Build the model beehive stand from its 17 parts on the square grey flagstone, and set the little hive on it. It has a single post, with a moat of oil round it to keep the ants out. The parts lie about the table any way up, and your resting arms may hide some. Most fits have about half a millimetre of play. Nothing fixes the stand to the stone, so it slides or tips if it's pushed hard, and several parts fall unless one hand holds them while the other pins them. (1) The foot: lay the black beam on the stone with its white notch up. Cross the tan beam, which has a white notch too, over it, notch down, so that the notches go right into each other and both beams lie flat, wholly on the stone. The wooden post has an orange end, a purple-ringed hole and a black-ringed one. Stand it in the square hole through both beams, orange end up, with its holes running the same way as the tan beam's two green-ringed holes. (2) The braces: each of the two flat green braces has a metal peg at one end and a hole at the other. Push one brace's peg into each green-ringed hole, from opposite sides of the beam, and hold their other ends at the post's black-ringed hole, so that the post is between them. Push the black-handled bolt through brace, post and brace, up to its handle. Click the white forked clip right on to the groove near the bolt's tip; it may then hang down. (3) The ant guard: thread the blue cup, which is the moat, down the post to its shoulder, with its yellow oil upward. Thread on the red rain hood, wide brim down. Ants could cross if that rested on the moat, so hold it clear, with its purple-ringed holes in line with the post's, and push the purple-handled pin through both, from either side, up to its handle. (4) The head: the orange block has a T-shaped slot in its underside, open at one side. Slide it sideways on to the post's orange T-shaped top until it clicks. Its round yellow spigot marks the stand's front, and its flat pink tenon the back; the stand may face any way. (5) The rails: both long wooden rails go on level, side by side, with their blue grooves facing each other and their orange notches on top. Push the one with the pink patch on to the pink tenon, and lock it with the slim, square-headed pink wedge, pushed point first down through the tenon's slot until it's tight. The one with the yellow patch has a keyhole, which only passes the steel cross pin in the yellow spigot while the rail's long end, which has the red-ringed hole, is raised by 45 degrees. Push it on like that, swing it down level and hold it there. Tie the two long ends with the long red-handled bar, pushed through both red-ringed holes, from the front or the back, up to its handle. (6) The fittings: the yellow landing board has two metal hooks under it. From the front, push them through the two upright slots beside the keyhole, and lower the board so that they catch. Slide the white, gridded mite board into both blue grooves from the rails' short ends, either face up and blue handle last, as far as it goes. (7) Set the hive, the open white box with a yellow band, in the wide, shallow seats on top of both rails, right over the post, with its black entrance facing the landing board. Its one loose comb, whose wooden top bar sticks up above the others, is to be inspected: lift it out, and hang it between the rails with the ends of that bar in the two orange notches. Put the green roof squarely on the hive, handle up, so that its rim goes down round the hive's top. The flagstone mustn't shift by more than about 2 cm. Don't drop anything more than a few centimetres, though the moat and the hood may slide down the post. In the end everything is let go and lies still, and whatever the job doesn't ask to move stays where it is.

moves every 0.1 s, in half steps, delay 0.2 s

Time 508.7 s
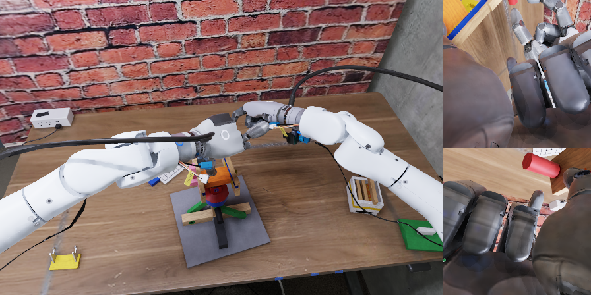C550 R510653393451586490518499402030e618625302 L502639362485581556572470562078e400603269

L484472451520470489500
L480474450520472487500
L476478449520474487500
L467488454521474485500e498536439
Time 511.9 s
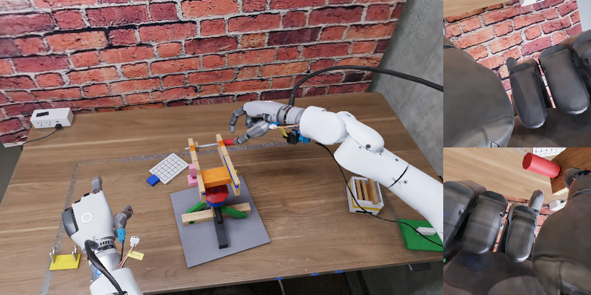C550 R510653393451586490518499402030e618625302 L434657341475580555427447543079e420647215

L458540487490480484500
L452552484489478480500
L459540489492482485500e544524491
L459536487492480485500e552528492
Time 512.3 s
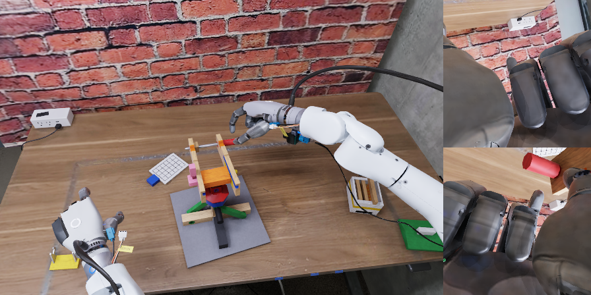C550 R510653393451586490518499402030e618625302 L426665339478586547416459536079e427652214

L453550480489476480500
L460544483490480484500
L458538485490482486500e544520503
L454548482488478484500e556524505
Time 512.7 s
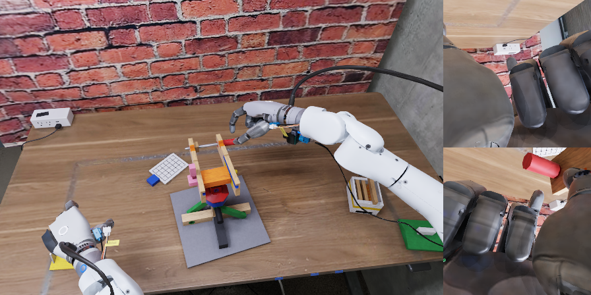C550 R510653393451586490518499402030e618625302 L419673336483591538408472526079e435656214

L457548479490478484500
L459546479490480484500
L453548478488480484500e542516513
L455546479490480486500e555518511
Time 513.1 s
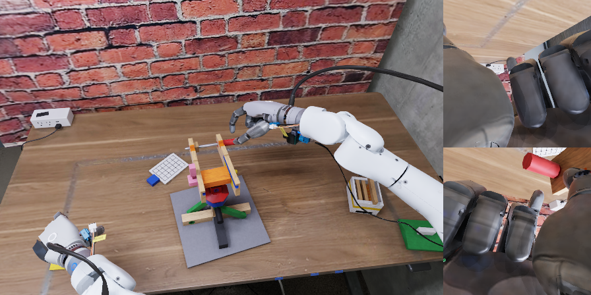C550 R510653393451586490518499402030e618625302 L411681333488595530403483515079e442659215

L459548475492482487500
L465544476492484489500
L469538479491486491500e541510511
L476530484495490493500e553512509
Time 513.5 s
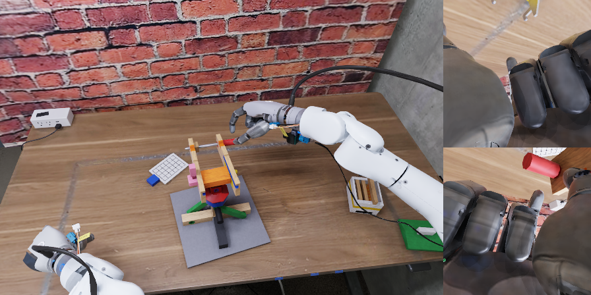C550 R510653393451586490518499402030e618625302 L403689329494597523400492504079e449662218

L484528485497492493500
L484522485497492495500
L487520490495494495500e537506510
L491518492497496495500e547506510
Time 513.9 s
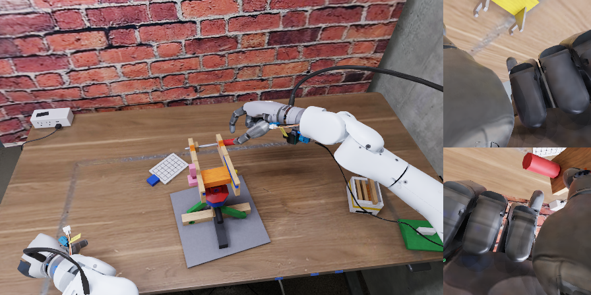C550 R510653393451586490518499402030e618625302 L399694327496598520400497498079e455663219

L493518491497496495500
L490516488496494497500
L491518491496494497500
L495516493e527502506
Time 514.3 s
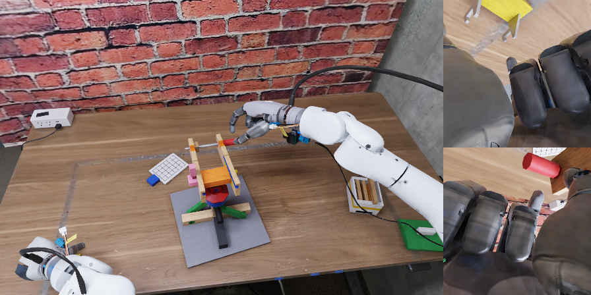C550 R510653393451586490518499402030e618625302 L396697326498598518400498496079e460664221

L499510494e528502504
L501506496
L501504496
L502504498
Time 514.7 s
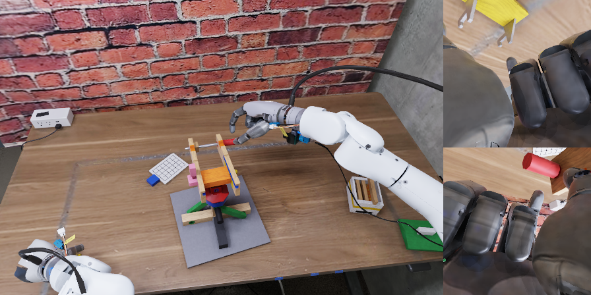C550 R510653393451586490518499402030e618625302 L395698325498599517400499494079e463664222

L502504498
L502504498
L502504498
L502504498
L502504498
L500504498
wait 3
L492516499500498498500
L486528498
L483528495
L486518496500498500500
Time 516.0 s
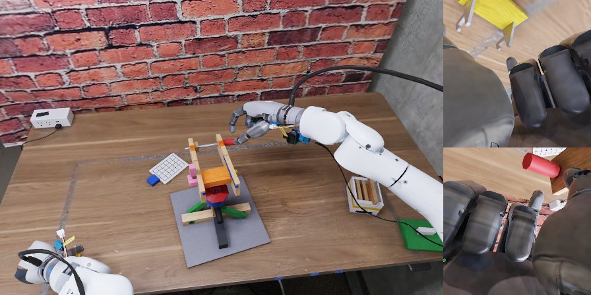C550 R510653393451586490518499402030e618625302 L395701325499599517400500493079e464664222

L492516497e515500505
L496516501e517500507
L498516502
L498510502
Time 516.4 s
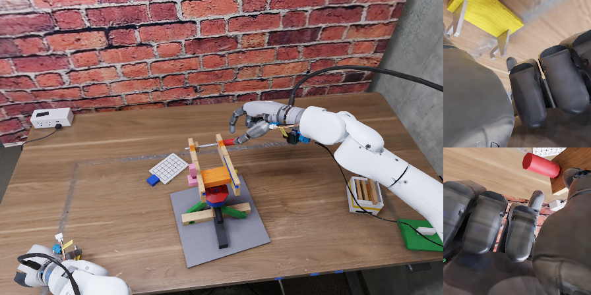C550 R510653393451586490518499402030e618625302 L393705324499599517400500493079e465665222

L500510502500500500492
L499512504500500500492
L499514504
L499508504500500500460
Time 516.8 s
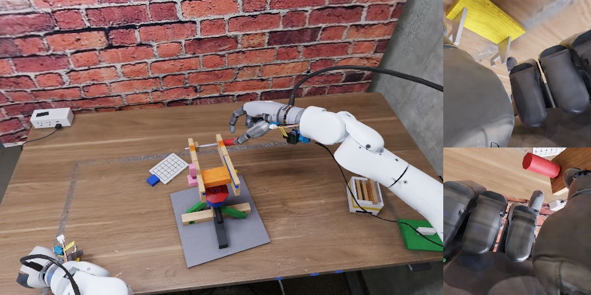C550 R510653393451586490518499402030e618625302 L393707324499599517400501492075e466665222

L500502502500500500460
L498498502502500500460
L498498502502500500460
L498498500500498500460
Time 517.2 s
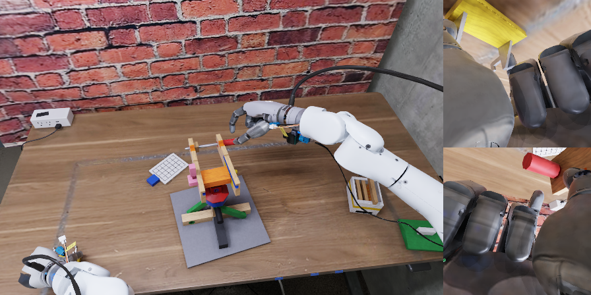C550 R510653393451586490518499402030e618625302 L393709325499599517400501492062e466665223

hold
hold
hold
hold
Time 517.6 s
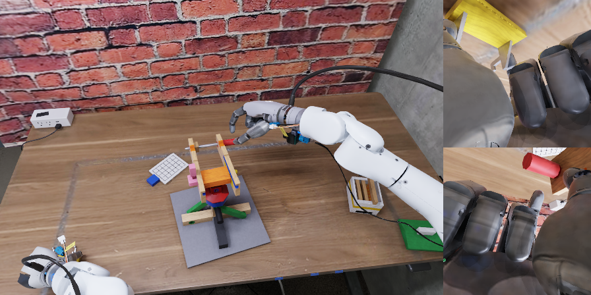C550 R510653393451586490518499402030e618625301 L392709325499599517400501492062e466665223

R507502485495502507540 L503470509502502500490
R513502470488502514540 L501442516504504503490
R518508462485502518540 L498418524507504507490
R512504478492500513524 L499446516505504505490
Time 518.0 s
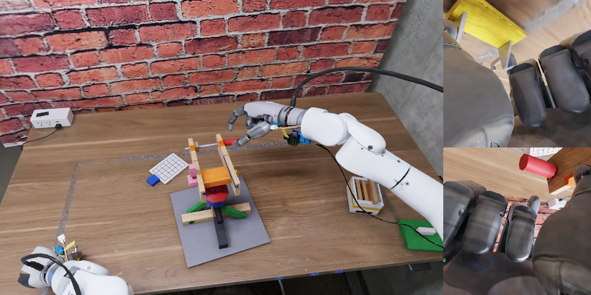C550 R511653391448584488518497402058e619625300 L393706325500599517400501492062e466665223

R512506478492500513513 L502452527507506505490
R513502472489500516500 L502446537509508508490
R520508467485502518500 L501432547513510510490
R512506476490502513500 L501452533509508508490
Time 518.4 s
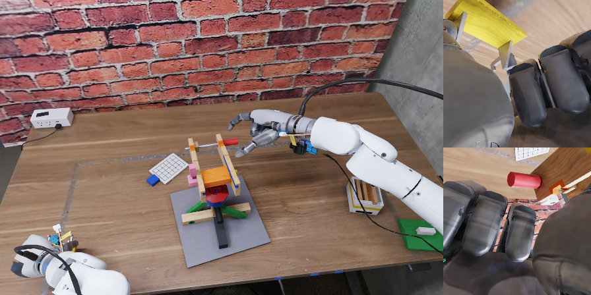C550 R513653385439577482518491402089e623627295 L393695329497598521400498495062e463665224

R512506474490500511500 L501450531509508508490
R514502466487500516500 L504442539511508510490
R518506462485500518500 L503428547512510512490
R512508474490500511500 L503450533509508508490
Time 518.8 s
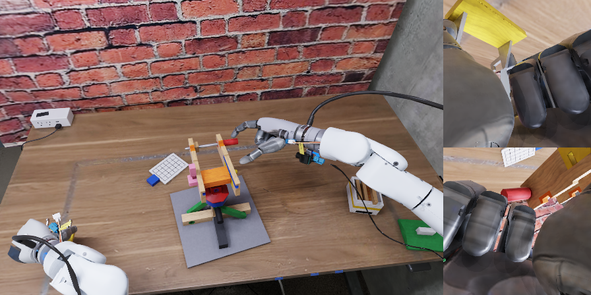C550 R515654379431568476519484403090e626628289 L393686336493596527400493500062e462665226

R512508474490502511500 L503450529509506508490
R514502466487502516500 L509442534511508508490
R517508458485500518500 L509428542513510510490
R512508474490500511500 L505448529509508508490
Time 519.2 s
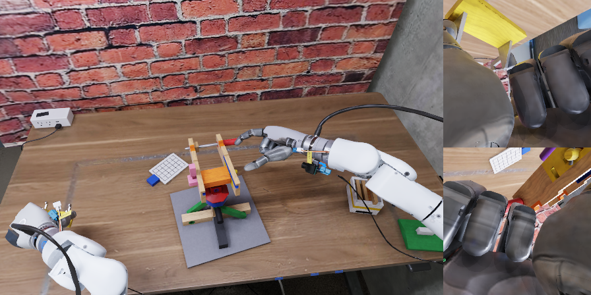C550 R517655373424558471520478405090e629628283 L394676342490594533401488504062e460665229

R512508474488500510500 L507448530509508508490
R513504468486500514500 L513440534511508510490
R517510460483500516500 L514426541514510512490
R512510474488500510500 L510448528511508508490
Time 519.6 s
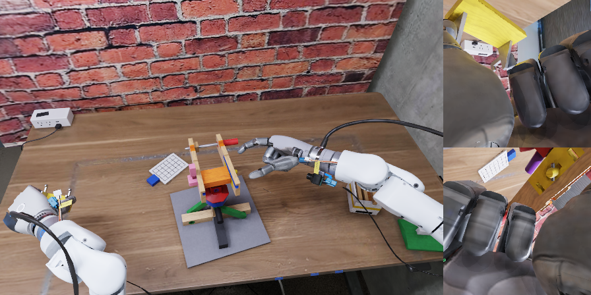C550 R519655366419548466523472407090e632628278 L395666348487591540402482509062e458665231

R512508474488502510500 L512450524509508508490
R513504468486502514500 L516440529511508508490
R515508460483500516500 L521426536515510510490
R509508471490500511500 L514446525511508508490
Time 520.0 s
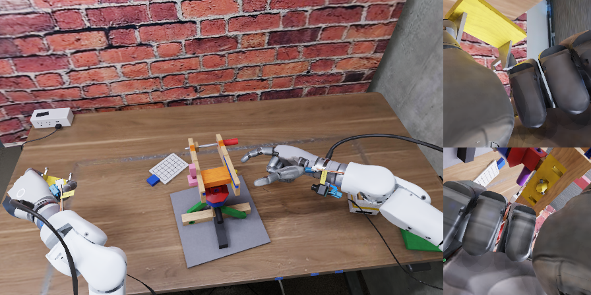C550 R522656360415537462526466410090e634629273 L398656354485587546404477512062e456664233

R510508473490502511500 L517450523509508508490
R511506469485502516500 L520440526511510508490
R512510461483502518500 L525426532515512508490
R508510475488502510500 L515446521511508506490
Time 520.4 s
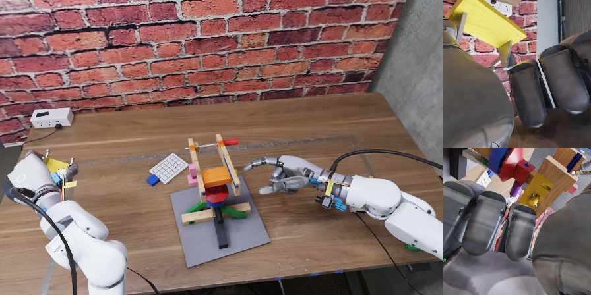C550 R523657354412525460529460413090e635629267 L401646359484583553406471516062e455664236

R508508475488502510500 L519448519511506508490
R509502471486502514500 L525440522513508508490
R508506461483502518500 L532428527515512508490
R504506472488500512500 L521448518511508506490
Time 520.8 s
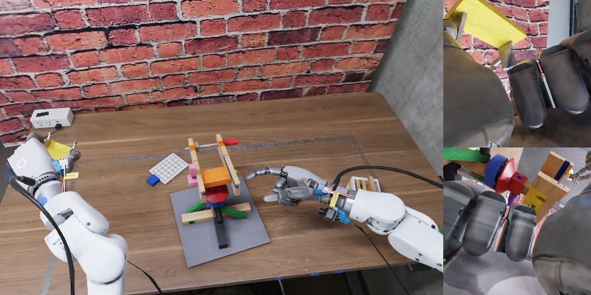C550 R525658349410513459531455416090e636629262 L405635364483578560408466518062e454664239

R502506474488502512500 L522448514511508508490
R504502472486504514500 L530440517511510508490
R504508464483504516500 L535428522515512508490
R502504474490502513500 L524448516511508506490
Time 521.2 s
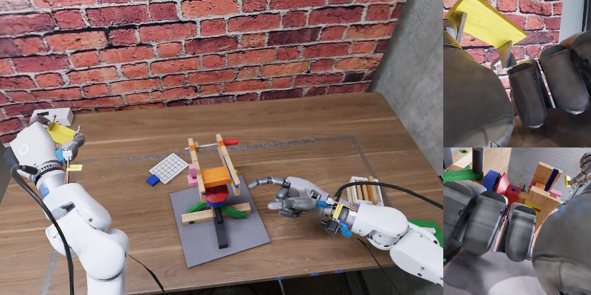C550 R526658343408500460535451420090e636630258 L410625367484572567411460521062e453663241

R500504476490504513500 L526450512511508506490
R498504475487506516500 L534440514513510506490
R497506467485508518500 L542430515515512508490
R498504475488504512500 L529450511511510506490
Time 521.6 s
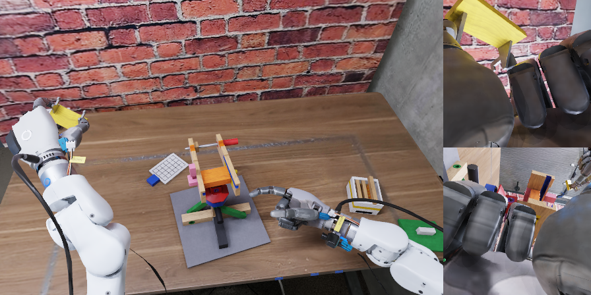C550 R527659338408488463538447424090e636632252 L415615371486567573413456523062e452663244

R491504478490506513500 L531452509512510504490
R485502479491510517500 L535444508513510506490
R480506472491512519500 L543430509515512507490
R487506480494508513500 L532452505512510504490
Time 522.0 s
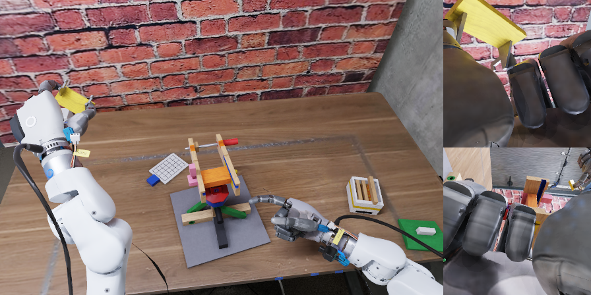C550 R526660333408476469539446426090e634635247 L421605373489560579417451526062e451662246

R480504485496510512500 L534452503512510504490
R470504487500516514500 L542446503514512504490
R460506481499516518500 L552434504515514507490
R474508488498510512500 L534454501512510504490
